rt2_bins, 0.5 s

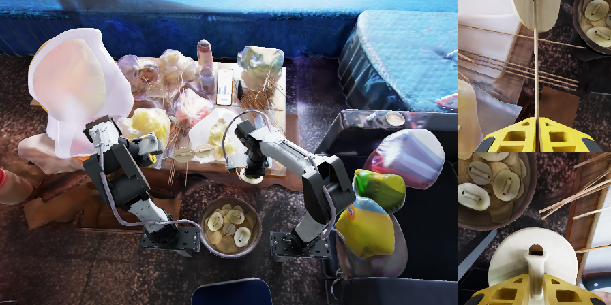R 234 -49 531, -3 6 -100, 100 5 -3, 8. L 257 320 554, 14 -48 -87, -96 -27 0, 1. Camera -138 17 1363, 48 2 -88, 5 -100 0

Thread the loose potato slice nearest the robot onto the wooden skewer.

0 176 127 137 124 121 159 255 128 128 128 128 128 128 255
